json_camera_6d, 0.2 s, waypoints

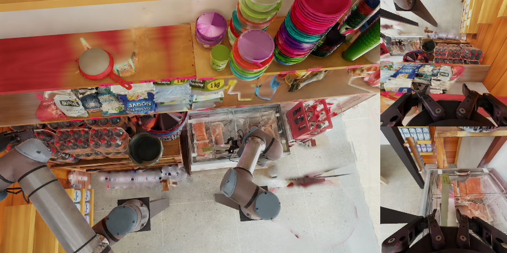R 313 179 2020, -53 26 81, -6 -96 27, 55. L -610 20 837, -4 -24 97, -99 11 -1, 88. Camera 1264, 0 -27 -96
{"right": {"position": [0.313, 0.179, 2.020], "rotation": [-0.846, -0.094, -0.525, -0.059, -0.962, 0.267], "gripper": 0.055}, "left": {"position": [-0.610, 0.020, 0.837], "rotation": [0.107, 0.964, 0.244, -0.993, 0.113, -0.012], "gripper": 0.088}}

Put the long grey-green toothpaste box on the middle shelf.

{"right": {"position": [0.325, 0.151, 1.910], "rotation": [-0.846, -0.188, -0.499, 0.056, -0.962, 0.267], "gripper": 0.015}, "left": {"position": [-0.610, 0.020, 0.837], "rotation": [0.107, 0.964, 0.244, -0.993, 0.113, -0.012], "gripper": 0.088}}
